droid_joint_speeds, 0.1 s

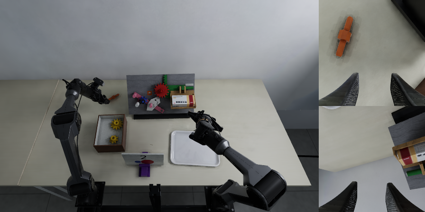R joints 45 74 -50 -48 51 -89, 314 -227 233, 71 -20 -68, 41 90 16, 37. L joints 10 130 -104 -32 64 62, 494 313 98, 26 -42 -87, -61 -77 19, 41. Camera -168 -41 1030, 56 3 -83, 4 -100 -1

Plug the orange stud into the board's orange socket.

[0.04, 0.01, 0.01, -0.03, 0.01, 0.07, 0.61, 0.39, 0.58, -0.15, -1.07, -0.05, 1.79, 0.58]
